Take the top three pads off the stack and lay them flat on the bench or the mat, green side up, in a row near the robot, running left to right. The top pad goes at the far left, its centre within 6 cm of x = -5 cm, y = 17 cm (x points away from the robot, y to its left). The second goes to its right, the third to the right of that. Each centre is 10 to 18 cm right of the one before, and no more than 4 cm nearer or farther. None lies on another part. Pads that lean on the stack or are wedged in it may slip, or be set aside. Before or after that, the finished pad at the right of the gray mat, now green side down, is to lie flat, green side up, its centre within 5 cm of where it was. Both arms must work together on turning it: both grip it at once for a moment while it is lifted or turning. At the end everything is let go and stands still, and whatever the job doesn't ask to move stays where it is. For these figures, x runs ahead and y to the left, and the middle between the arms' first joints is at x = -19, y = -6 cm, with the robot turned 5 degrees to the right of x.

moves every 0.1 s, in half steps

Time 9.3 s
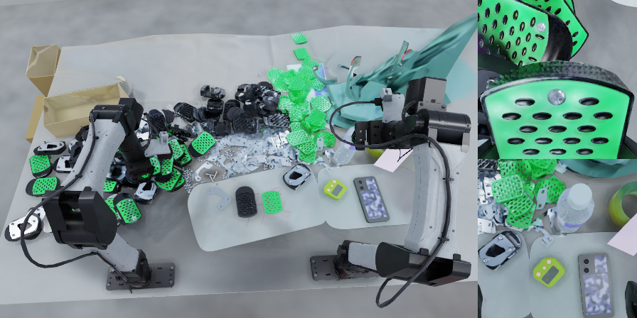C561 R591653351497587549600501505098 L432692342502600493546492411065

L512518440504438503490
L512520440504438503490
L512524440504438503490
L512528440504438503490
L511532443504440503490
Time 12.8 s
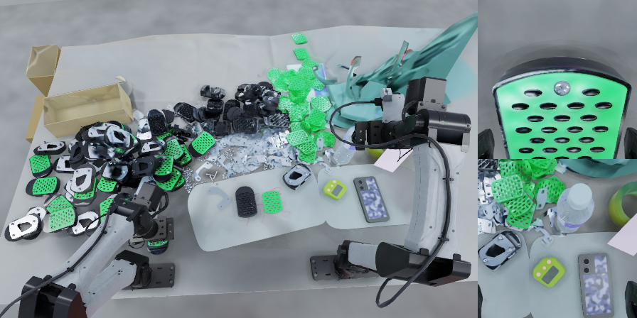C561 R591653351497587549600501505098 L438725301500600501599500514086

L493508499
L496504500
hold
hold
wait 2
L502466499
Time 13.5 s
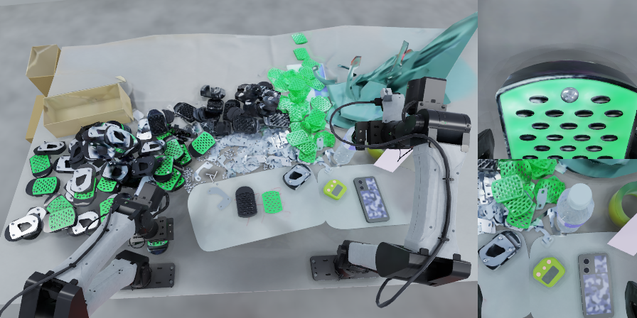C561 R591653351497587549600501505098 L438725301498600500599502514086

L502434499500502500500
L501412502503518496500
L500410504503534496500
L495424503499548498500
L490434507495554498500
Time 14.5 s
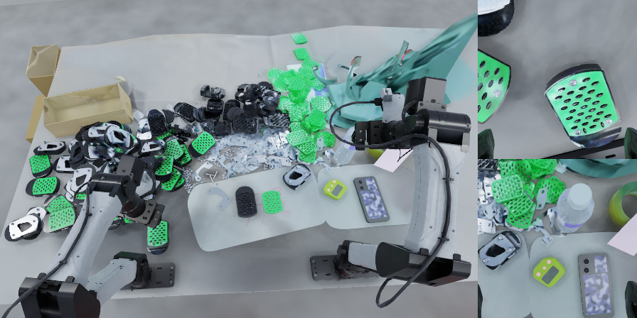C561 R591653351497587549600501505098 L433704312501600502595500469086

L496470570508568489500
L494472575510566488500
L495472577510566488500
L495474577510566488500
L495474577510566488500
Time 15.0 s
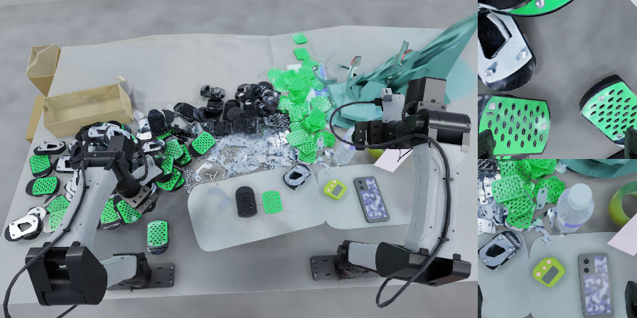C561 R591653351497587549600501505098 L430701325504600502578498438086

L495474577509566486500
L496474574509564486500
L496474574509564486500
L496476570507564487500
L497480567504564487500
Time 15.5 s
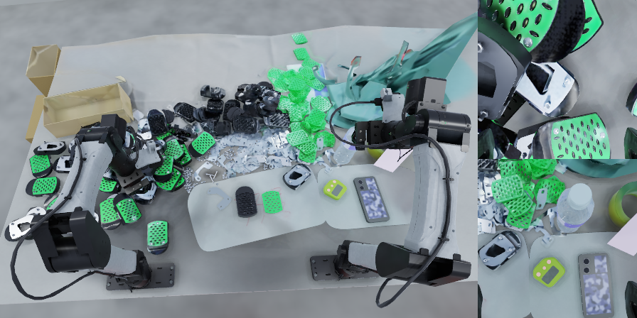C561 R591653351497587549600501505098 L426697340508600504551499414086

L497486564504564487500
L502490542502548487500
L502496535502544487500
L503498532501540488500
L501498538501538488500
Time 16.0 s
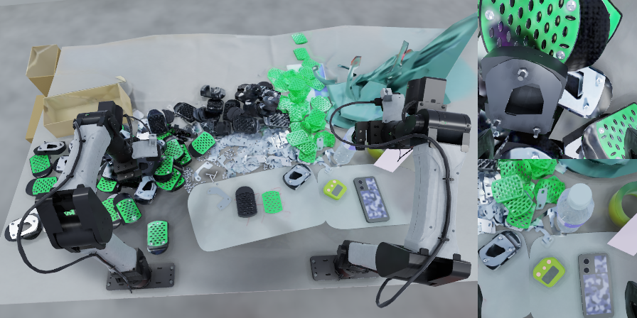C561 R591653351497587549600501505098 L424697349511599503525500403086

L504500529501528488500
L505500522501522488500
L507500517501518488500
L507500521501516488500
L507502521501514488500
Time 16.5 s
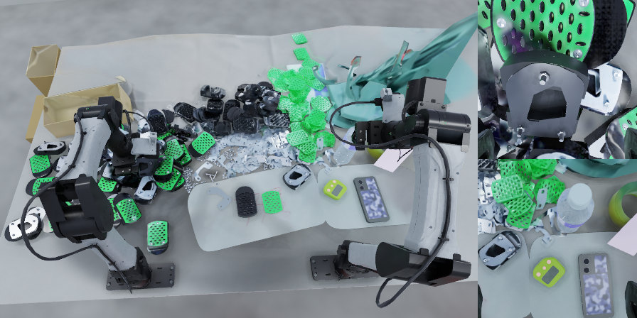C561 R591653351497587549600501505098 L423698354512599502514500401086

L507502521499512489500
L506502520499512489500
L507502517499510489500
L507500510499506489500
L507498505499504489500
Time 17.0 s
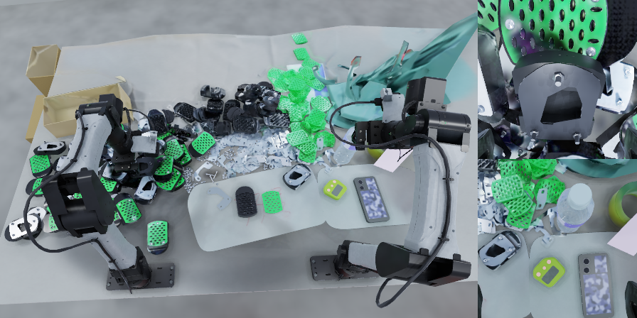C561 R591653351497587549600501505098 L423699356512599501509500400086

L509496504499502489500
L509496504499502489500
L509496504499502489500
L509496504499502489500
L508498503500502491500
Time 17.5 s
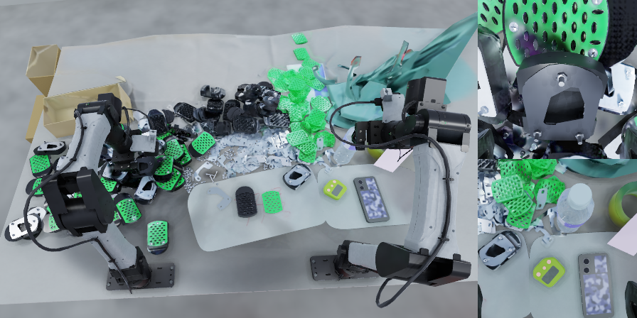C561 R591653351497587549600501505098 L423699357514599501508500400086

L509500500499502494500
L506500499
hold
hold
hold
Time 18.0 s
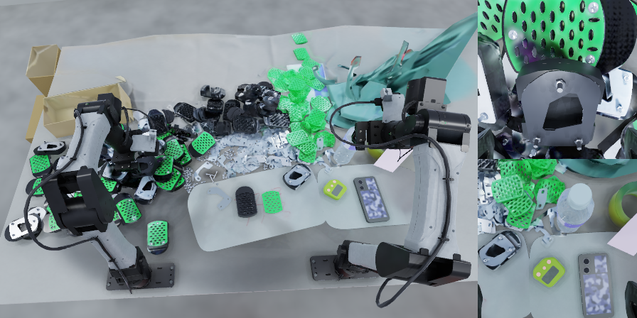C561 R591653351497587549600501505098 L424699357517599501507499400086

hold
L497522499498502501500
L495544498496506500500
L494560497494506501500
L495568494494506501500
L496556497
L496540502
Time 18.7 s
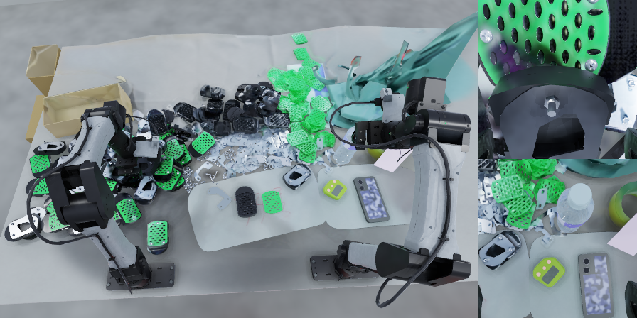C561 R591653351497587549600501505098 L424707356518598496504495400086

L496526505
L496520502
L497516499499502503489
L497516495499500503489
L497514495496500502493
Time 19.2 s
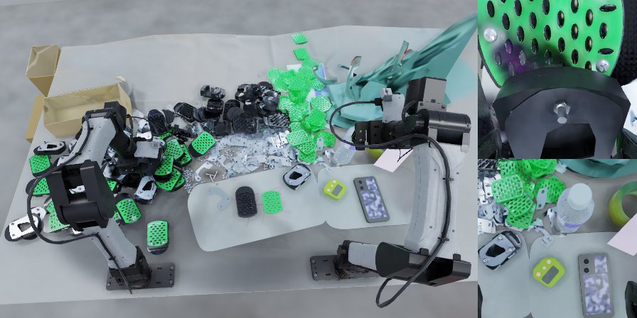C561 R591653351497587549600501505098 L424709357517598498504497400076

L497514495
L497510495
L497508495
L498504496499500503477
L497500499501500502477
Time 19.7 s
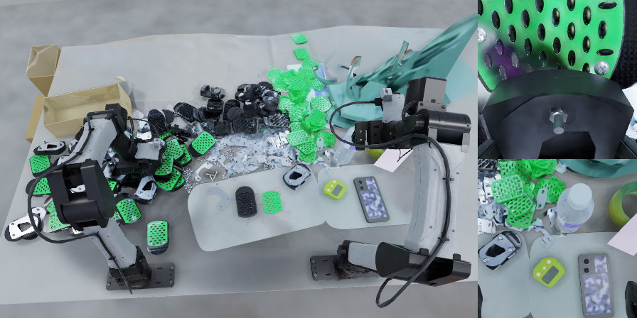C561 R591653351497587549600501505098 L424710356517598497504496400066

L498500501501500502487
L497500499501500502488
L497498499501500502488
L497498499501500502488
L512482501
L525464501
L532430501
L542396503
L533406503
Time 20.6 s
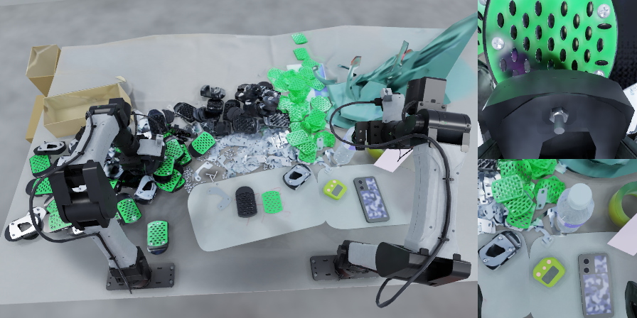C561 R591653351497587549600501505098 L427704358515599497503496400065

L522434495
L514464484
L511472487
L510472493
L510472497
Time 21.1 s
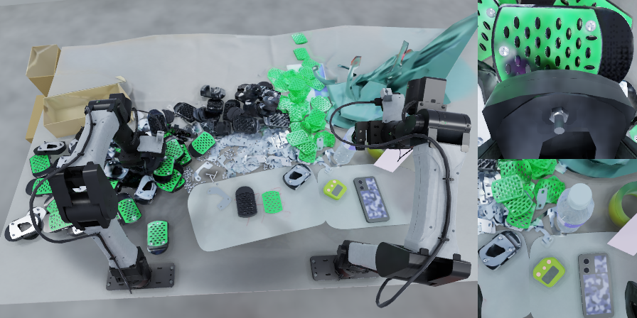C561 R591653351497587549600501505098 L428701356515599494504494400065

L509472500
L508476503
L508484503
L505494502
L504502503
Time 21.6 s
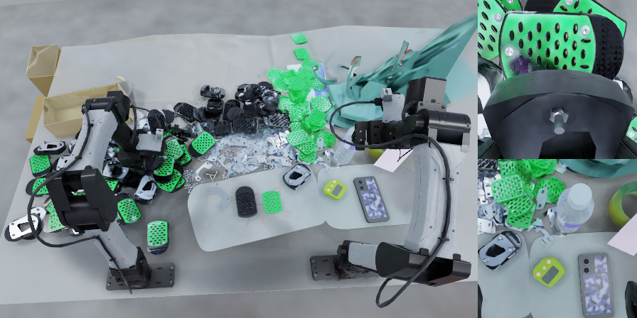C561 R591653351497587549600501505098 L428697356516599497504496400065

L504504503
L502504504
L502504504
L500504504
L499504503
L499504503
L499504503
L499504503
L499504503
L524504485499500503490
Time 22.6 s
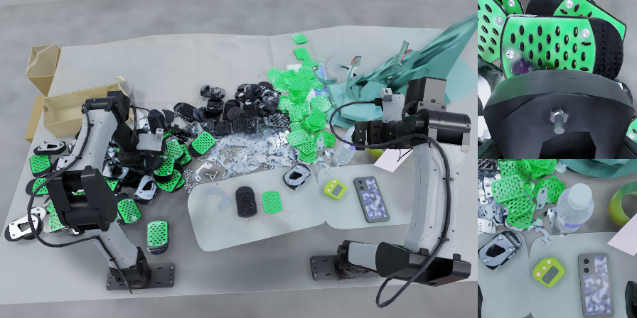C561 R591653351497587549600501505098 L429697356516599497504496400065

L548504466499498507490
L544504464499498507490
L546496454499494512490
L541492454504490516490
L546498445501488520490
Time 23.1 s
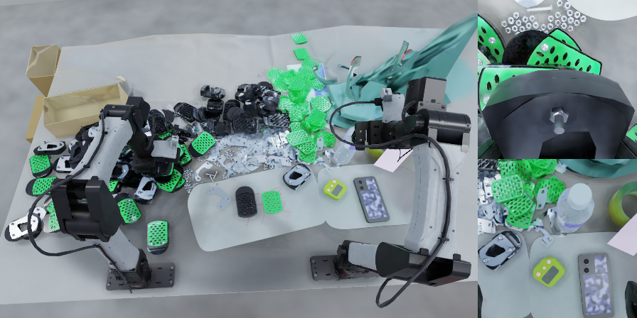C561 R591653351497587549600501505098 L441697349513599496503495400065

L555500440501490520490
L554500443502488521490
L547502447503486523490
L547508447503484523490
L545516447503482523490
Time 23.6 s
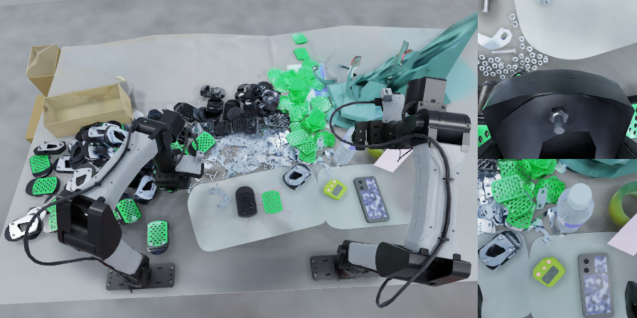C561 R591653351497587549600501505098 L457697338504600495504495400065

L540520450505482522490
L524542463505482522490
L510564477507482523490
L500574487507484523490
L493582499508486520490
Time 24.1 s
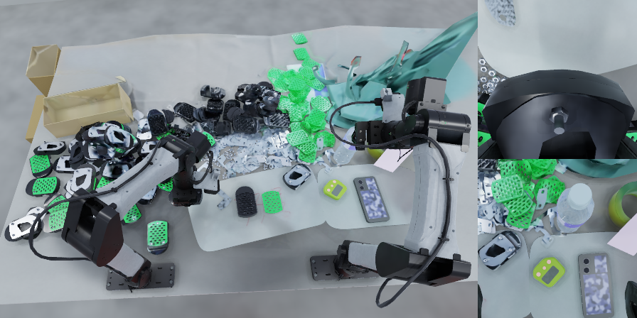C561 R591653351497587549600501505098 L464707329494600494509495401065

L491582509507488519490
L487578514507490517490
L486568512508492516490
L488546511508496512490
L486538507507498510490
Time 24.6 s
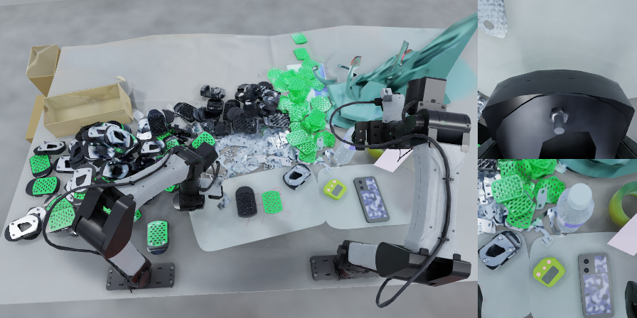C561 R591653351497587549600501505098 L464718330489599496514497401065

L485536506505498509490
L483538502503498510490
L483538498501498511490
L483534498501500511490
L483532498501500511490
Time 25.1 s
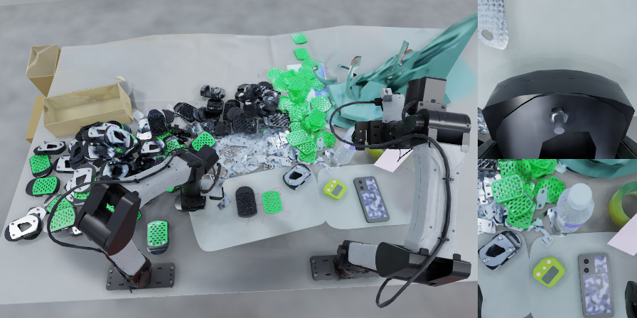C561 R591653351497587549600501505098 L465722331489599497515498401065

L483528498501500511490
L481524498500500509490
L480520497500500509490
L479520495500500509490
L479520495501500511490
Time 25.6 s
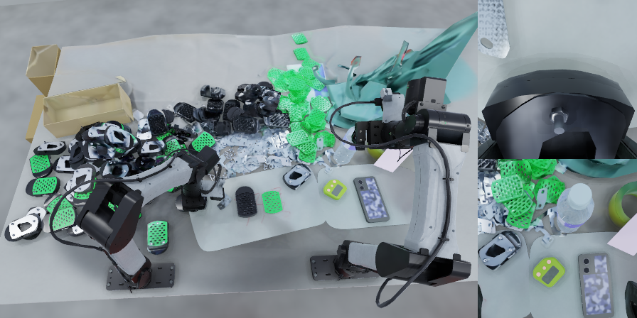C561 R591653351497587549600501505098 L465724331489599497515499401065

L478518493501500511490
L479516495499500512522
L479514495499500512522
L479514495498500510517
L481514494498500510500
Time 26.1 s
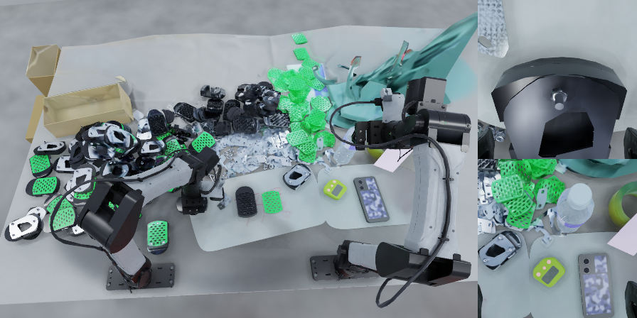C561 R591653351497587549600501505098 L465725331488599498515499401086

L483512493498500510500
L486510494499500507500
L492504497
hold
hold
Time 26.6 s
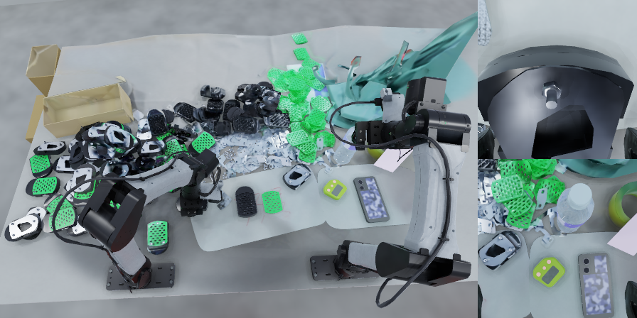C561 R591653351497587549600501505098 L462726330484599497515499401086

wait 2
L503468501
L502436499
L501422502502484499500
L502416504505468497500
L495424503505456497500
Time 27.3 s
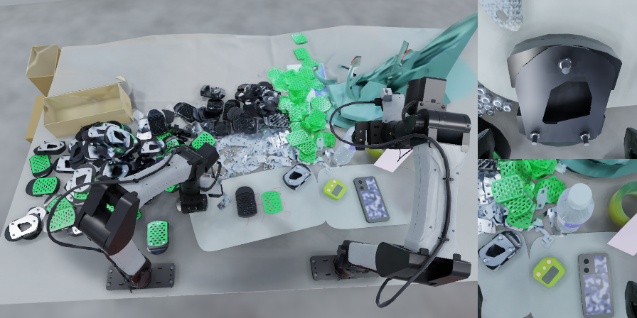C561 R591653351497587549600501505098 L463718332485599497522501402086

L488432499504450498500
L484436504503446496500
L481436507503444496500
L478438514504442495500
L476442515504442495500
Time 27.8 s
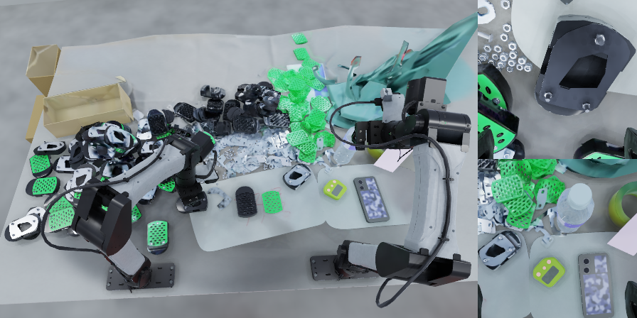C561 R591653351497587549600501505098 L460710334485599495551503414086

L473448517503442494500
L472452519503444494500
L471456522504444495500
L472458524504446495500
L472464524504446495500
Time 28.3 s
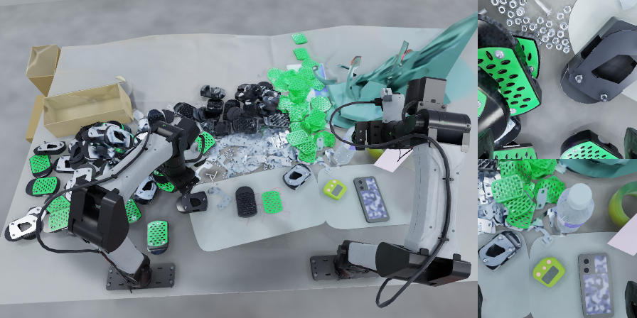C561 R591653351497587549600501505098 L454703339489599494577505436086

L470468525503446496500
L469476527502444495500
L470480529502444495500
L468484530502444495500
L468486530503446496500
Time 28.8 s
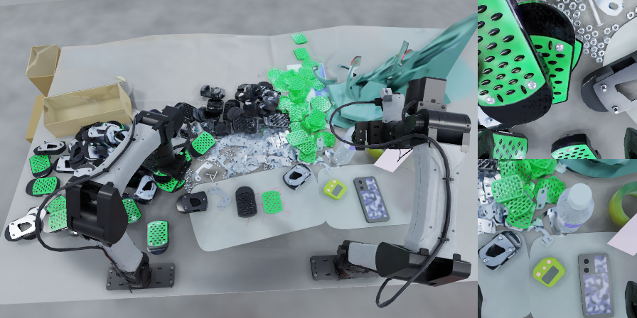C561 R591653351497587549600501505098 L447700345492599494594505466086

L470492529503448496500
L474496527503454496500
L479498524503460496500
L489494517503474496500
L491494518503480496500
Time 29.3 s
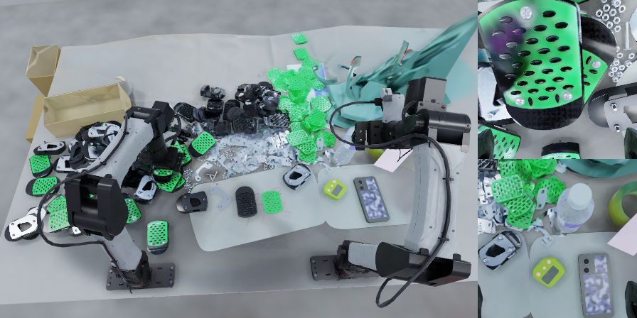C561 R591653351497587549600501505098 L443701348494599492599506489086

L491494518503484496500
L489498522503486496500
L486498521503486496500
L487498523504486495500
L489496522505490497500
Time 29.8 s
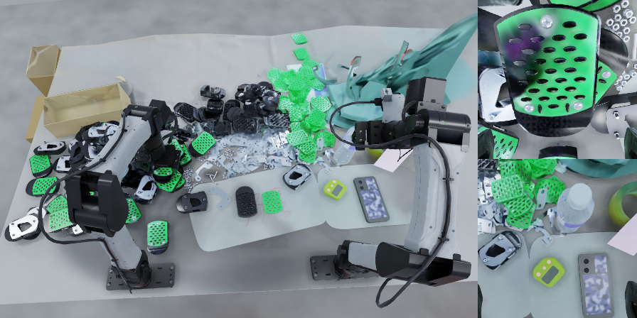C561 R591653351497587549600501505098 L441702350494599491600505496086

L494494519505492497500
L497492515505496497500
L498492514505496497500
L498492514505496497500
L498492513505496497500
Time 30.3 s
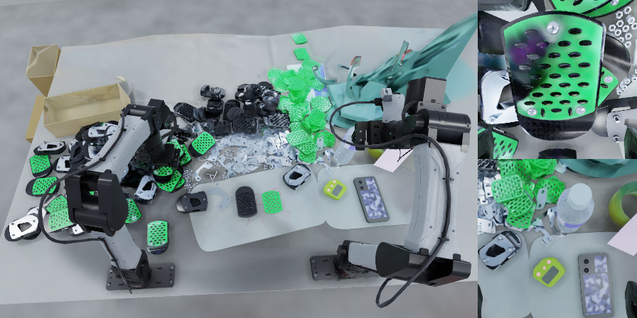C561 R591653351497587549600501505098 L440702350495600492600505498086

L498494513
L499496507
L500498504
hold
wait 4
L499522498
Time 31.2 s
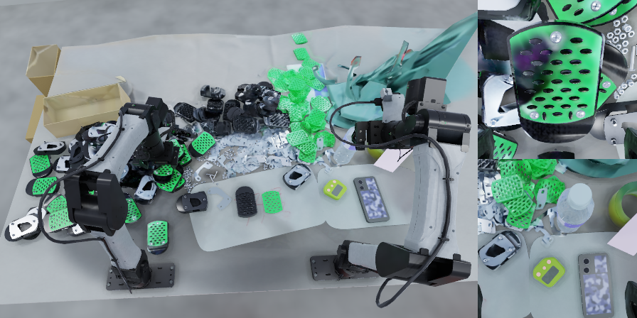C561 R591653351497587549600501505098 L440701352496600494600504500086

L499542498
L498558496499500503500
L496564493
L498552496
L499540498
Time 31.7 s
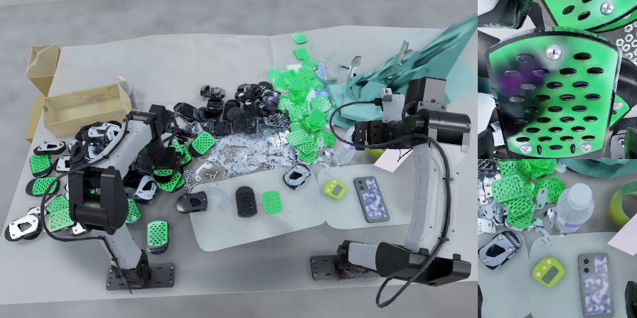C561 R591653351497587549600501505098 L440710352496600494600504500086

L499526498
L498518496
L498514492499500503489
L499512489496500502489
L497512486496500502494
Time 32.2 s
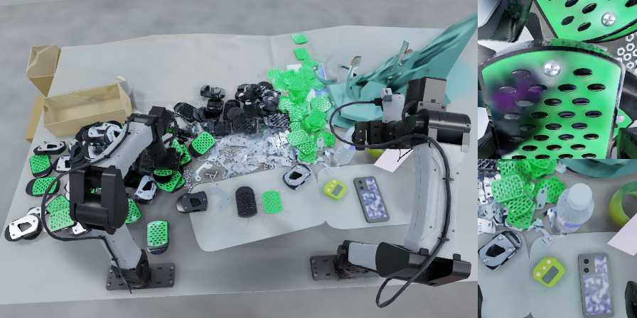C561 R591653351497587549600501505098 L440712352496600495600504500076

L497508490
L498504492
hold
L500498500501500502477
L500498500501500502477
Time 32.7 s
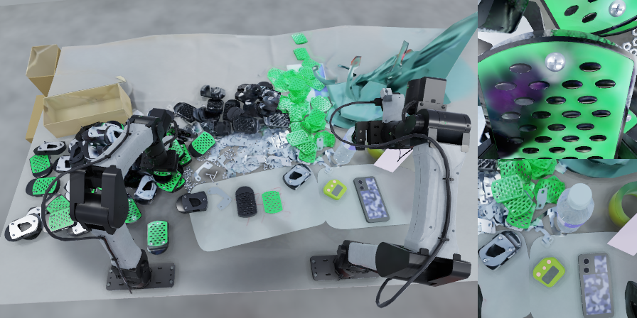C561 R591653351497587549600501505098 L440713351496600494600504500066

L500498500501502502486
L500498500500502500488
L500498500500500500488
L500498500500500500488
L500482500
L500468500
L500444500
L501422502
